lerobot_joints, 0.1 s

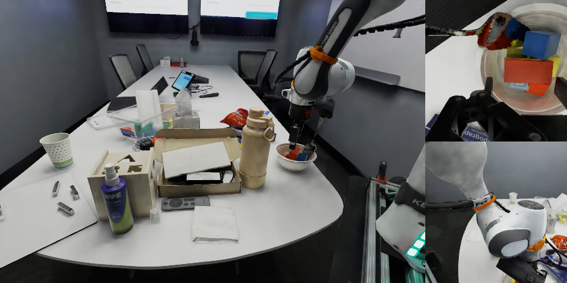R joints -2 4 -30 -156 -7 162 -32, 344 -230 85, -1 -8 -100, -10 99 -8, 74. Camera 180 551 447, 52 -73 -44, -81 -59 2
{"j1.pos": -1.9, "j2.pos": 4.3, "j3.pos": -30.5, "j4.pos": -155.6, "j5.pos": -7.0, "j6.pos": 162.5, "j7.pos": -32.2, "grip.pos": 84}

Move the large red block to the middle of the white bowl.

{"j1.pos": -2.6, "j2.pos": -13.4, "j3.pos": -30.8, "j4.pos": -155.3, "j5.pos": -18.1, "j6.pos": 145.6, "j7.pos": -23.5, "grip.pos": 100}
